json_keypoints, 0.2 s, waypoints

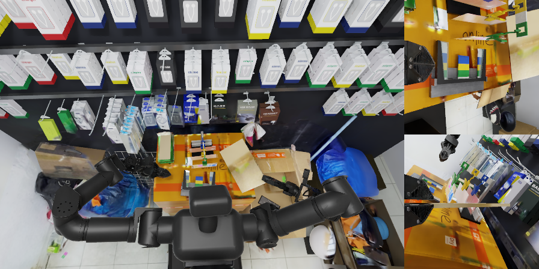R 270 -323 147, 50 82 -26, 41 -50 -77, 8. L 296 205 131, -4 -76 -65, -100 6 0, 0. Camera -81 25 1275, 48 -1 -88, -1 -100 0
{"right": {"points": [209.5, -422.0, 178.6, 264.2, -316.3, 157.5, 275.7, -330.2, 136.0]}, "left": {"points": [301.0, 296.0, 208.3, 286.1, 205.2, 130.6, 306.0, 204.0, 130.7]}}

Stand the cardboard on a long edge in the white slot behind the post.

{"right": {"points": [228.6, -420.5, 207.0, 280.3, -317.1, 173.1, 290.5, -328.4, 160.1]}, "left": {"points": [301.1, 296.1, 208.1, 286.0, 205.3, 130.5, 306.0, 204.1, 130.6]}}
